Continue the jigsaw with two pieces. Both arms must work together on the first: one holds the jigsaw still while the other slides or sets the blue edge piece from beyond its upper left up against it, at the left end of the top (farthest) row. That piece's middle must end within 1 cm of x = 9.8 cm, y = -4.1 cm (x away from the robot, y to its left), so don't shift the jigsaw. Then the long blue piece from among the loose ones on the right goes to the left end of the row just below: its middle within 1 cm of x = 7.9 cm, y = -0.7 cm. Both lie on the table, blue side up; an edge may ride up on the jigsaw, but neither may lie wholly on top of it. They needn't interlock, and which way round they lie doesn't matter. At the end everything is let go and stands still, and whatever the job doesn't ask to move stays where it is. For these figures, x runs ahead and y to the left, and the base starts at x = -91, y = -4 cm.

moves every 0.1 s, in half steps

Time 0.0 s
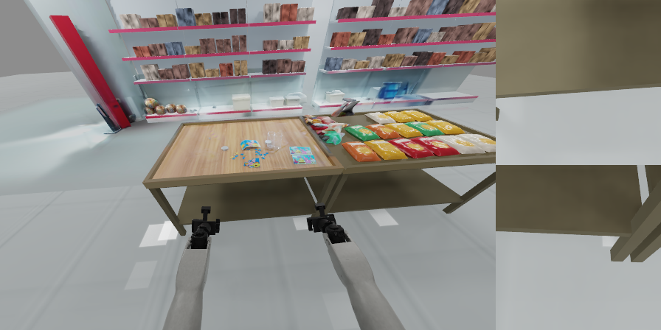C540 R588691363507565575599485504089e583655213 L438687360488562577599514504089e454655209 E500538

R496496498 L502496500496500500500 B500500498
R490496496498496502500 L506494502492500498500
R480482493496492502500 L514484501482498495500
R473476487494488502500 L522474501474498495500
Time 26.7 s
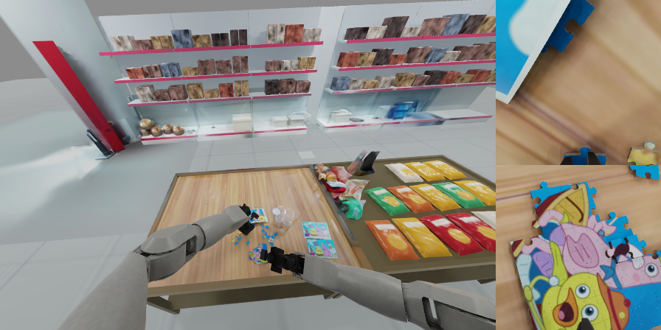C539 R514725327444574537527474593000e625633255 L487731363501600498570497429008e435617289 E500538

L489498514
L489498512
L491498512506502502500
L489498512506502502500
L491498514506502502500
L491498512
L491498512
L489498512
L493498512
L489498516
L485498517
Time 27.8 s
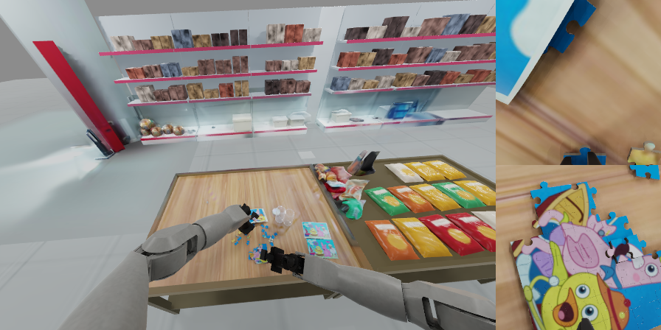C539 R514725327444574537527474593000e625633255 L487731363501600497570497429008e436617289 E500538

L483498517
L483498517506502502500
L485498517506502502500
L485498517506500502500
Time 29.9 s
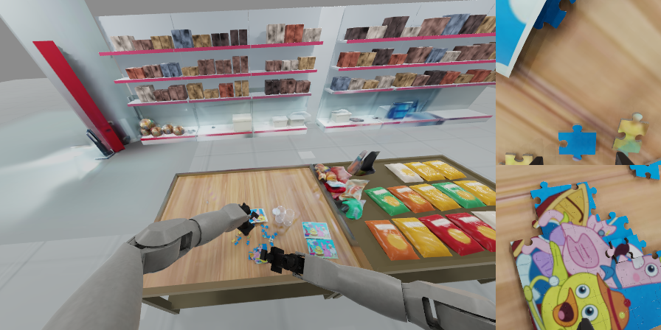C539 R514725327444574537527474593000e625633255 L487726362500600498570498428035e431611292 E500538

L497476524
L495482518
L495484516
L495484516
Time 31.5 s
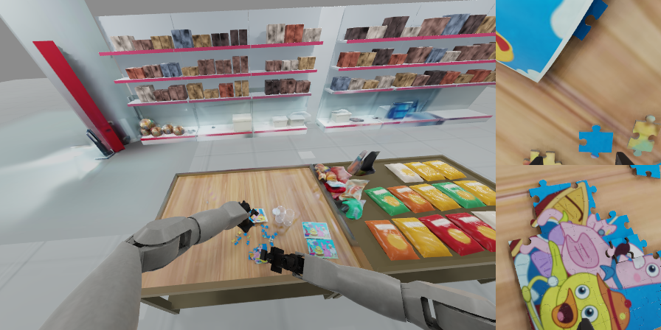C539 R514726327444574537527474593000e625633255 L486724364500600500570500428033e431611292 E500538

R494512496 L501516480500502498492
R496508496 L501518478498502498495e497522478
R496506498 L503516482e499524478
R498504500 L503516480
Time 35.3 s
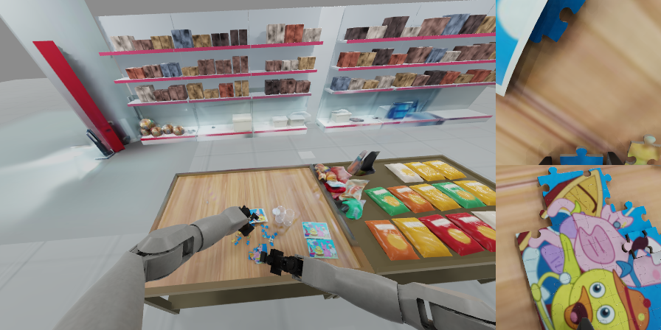C539 R514729326443574537527474593000e623634254 L487731362501600501569500427026e433616289 E500538

L498506492
L496504492
L496502494
L496502496
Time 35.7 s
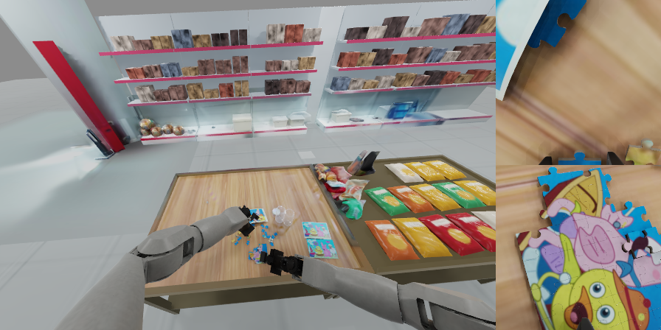C539 R514729326443574537527474593000e623634254 L487731362501600501569500427026e433617288 E500538

L498500496
L498500496
L496500496
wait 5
L500500498500500500484
L500500496500500500484
L502500496498500500491
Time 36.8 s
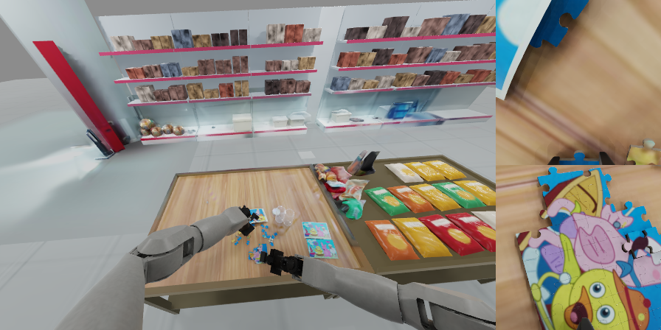C539 R514729326443574537527474593000e623634254 L487731362501600501569500427019e433617288 E500538

L500500496500500500493
L500500496500500500493
L498500496500500500493
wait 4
L498494498
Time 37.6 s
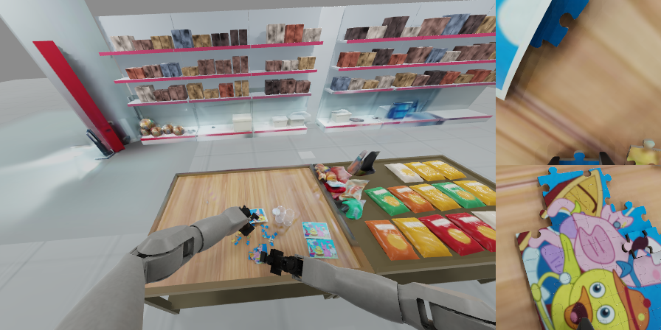C539 R514729326443574537527474593000e623634254 L487731362501600501569500427019e433617288 E500538

L498486498
L502478494498494500490
L508472494500488500490
L524472491500478500490
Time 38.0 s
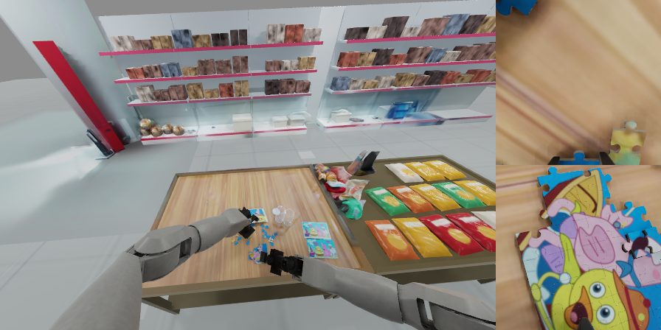C539 R514729326443574537527474593000e623634254 L488731357501600498574498432019e431616288 E500538

L536476490504470500490
L543478488504466500490
L549482482502464498490
L543494470500466498490
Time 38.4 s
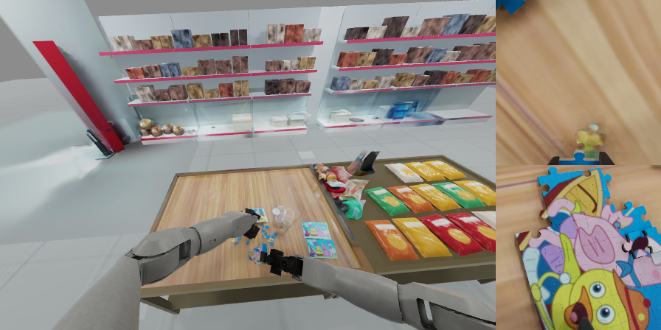C539 R514729326443574537527474593000e623634254 L495727354500600500588500453019e431618287 E500538

L537500468500472498490
L533498473500478498490
L525492489502482498490e504496502
L520488499502484498490e501486512
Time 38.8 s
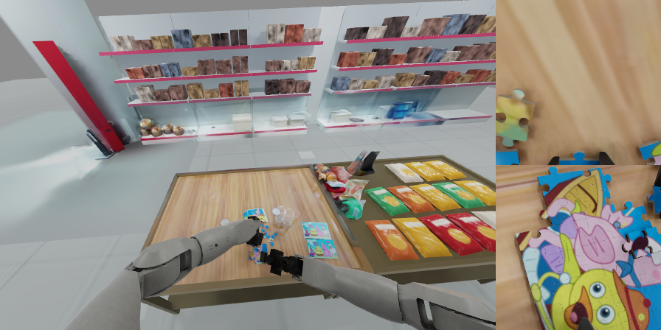C539 R514729326443574537527474593000e623634254 L500731346500600497594499466019e432623282 E500538

L515480513504488500490
L519478515504488500490
L516484509504490500490
L520488501504490498490e502488508
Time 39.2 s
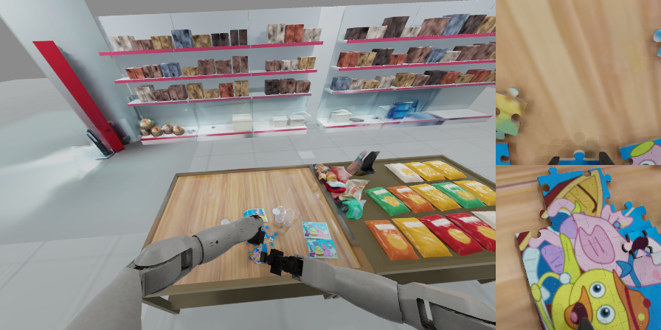C539 R514729326443574537527474593000e623634254 L502729346500600498597499474019e432622283 E500538

L516488501504490498490e502486510
L510484510504494500490
L505484516
L503484518
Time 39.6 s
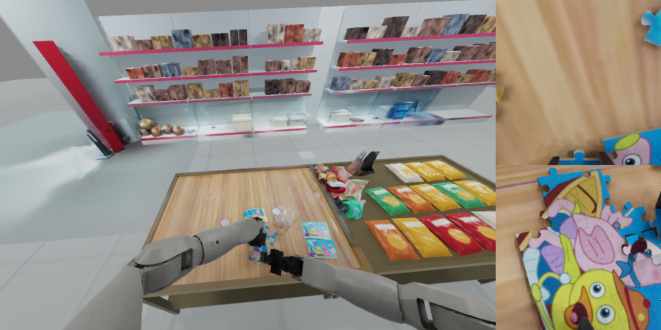C539 R514729326443574537527474593000e623634254 L503730344500600498597500477019e432622283 E500538

L503484518
L501484518
L501488512
L502490508
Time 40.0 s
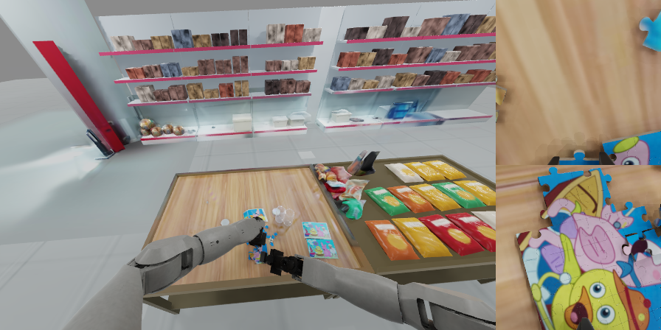C539 R514729326443574537527474593000e623634254 L504729345500600499597500477019e432622283 E500538

L502492506
L502494504
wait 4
L500502500
L500508500
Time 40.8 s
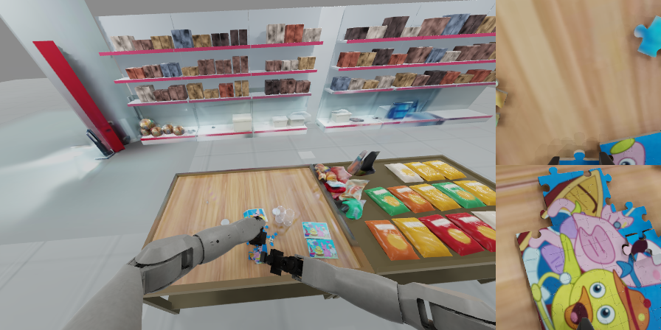C539 R514729326443574537527474593000e623634254 L504729345500600499597500477019e433622284 E500538

L502512500
L502512498
L500508498
L500504496
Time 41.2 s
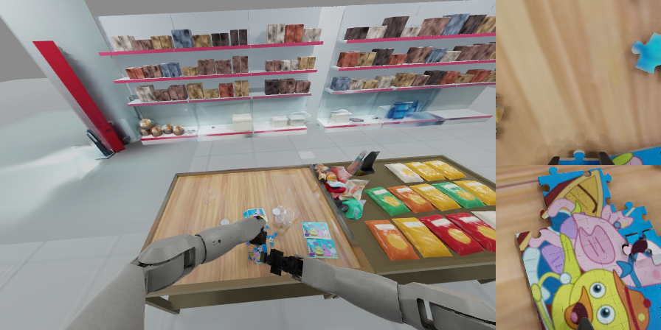C539 R514729326443574537527474593000e623634254 L505730347500600500597500477019e434622284 E500538

hold
L498502496
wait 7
L498498500
hold
L498496500498500500514
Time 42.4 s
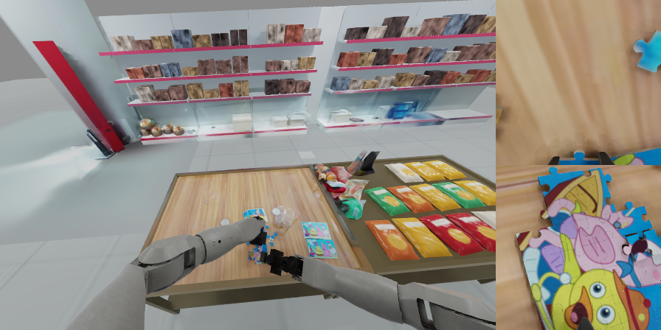C539 R514729326443574537527474593000e623634254 L504730346500600500597500477019e434622284 E500538

L498496500498500500512
L498496502500500500509
L504496500
L504496498
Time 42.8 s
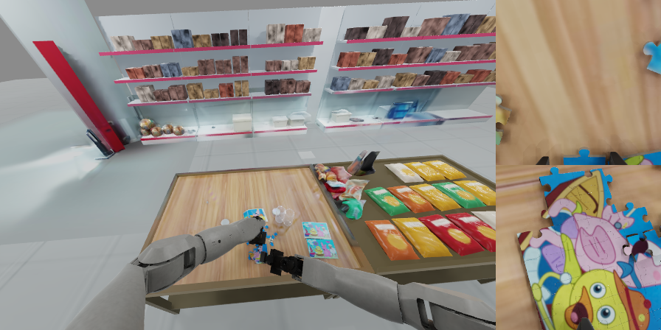C539 R514729326443574537527474593000e623634254 L504730347500600500597500477029e434622284 E500538

hold
hold
hold
L498488500
L500482500
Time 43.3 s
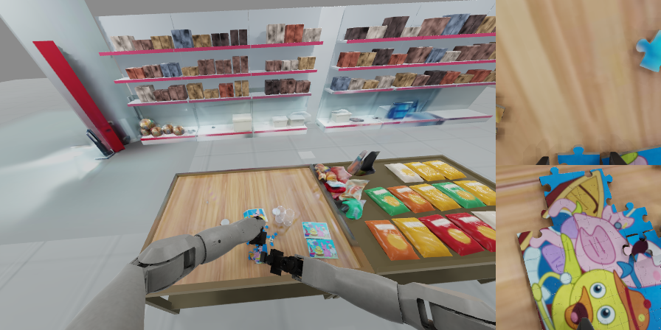C539 R514729326443574537527474593000e623634254 L505730346501600499597499477029e433622284 E500538

R500484500 L494454502
R500472500 L484432505
R500474502 L482442509
R501464512502498500500 L453460516
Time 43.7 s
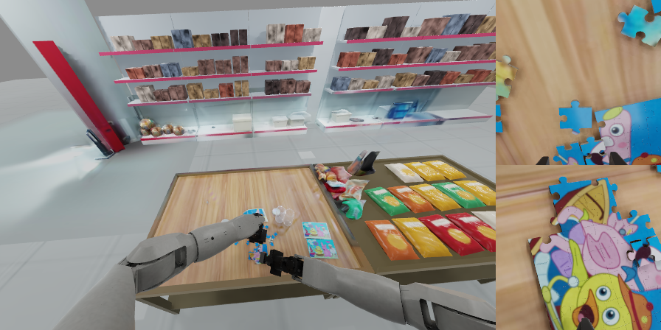C539 R514727324444574536526475593000e625633254 L504721346502600500597498478029e427619284 E500538

R499456518502494498500 L434474509e446466500
R503450522504494496500 L418474504e434462495
R501456528506496500500 L438484505
R499468528508484496500 L452484506508506494500
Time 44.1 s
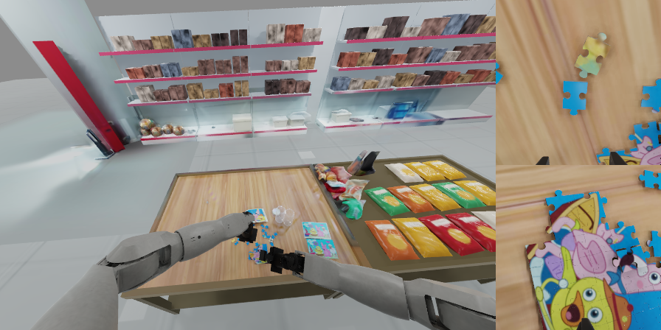C539 R513722325443575533520474594000e627631257 L491719346500600500597500477029e417614283 E500538

R501480524507472488500 L462482498515516489500
R502480536509466484514 L464482490519522485500
R502472552513466487505 L452490492521522487500
R499470556515466489500 L454490494523522485500
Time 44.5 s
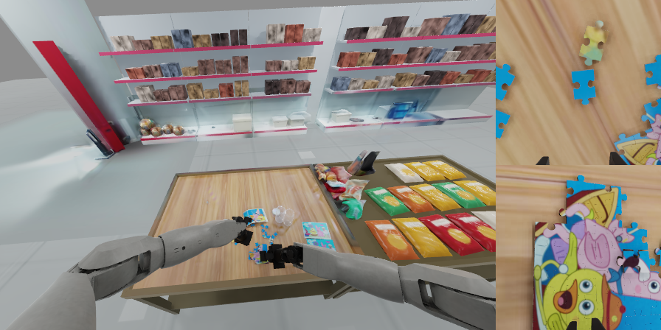C539 R515722328445581522495470595004e626626265 L486717344513598512592493461029e406611278 E500538

R496474552513466489500 L462488494523522483500e438488451
R494478542511464486506 L468484493523524483500e442494445
R494478544511464486506 L466490488523522483500
R492474548511466488506e476478543 L465500470521524485500
